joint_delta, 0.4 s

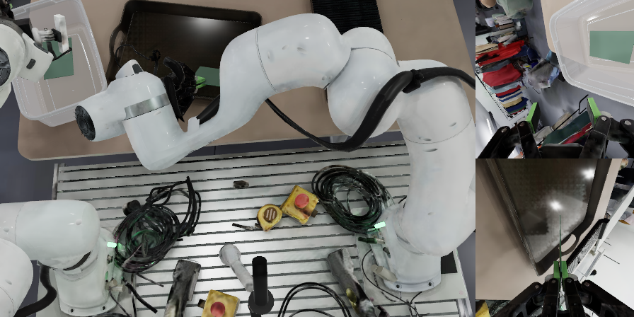R joints 39 42 45 -87 -66 75 29, 364 85 96, 55 -58 -60, 67 -13 73, 2. L joints -1 -45 13 -164 63 163 40, 455 475 241, 72 27 -64, -65 -6 -75, 73. Camera -174 13 1043, 33 -1 -94, -7 -100 -2

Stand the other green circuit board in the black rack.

R499488502502508495490498 L500500500500500500500501
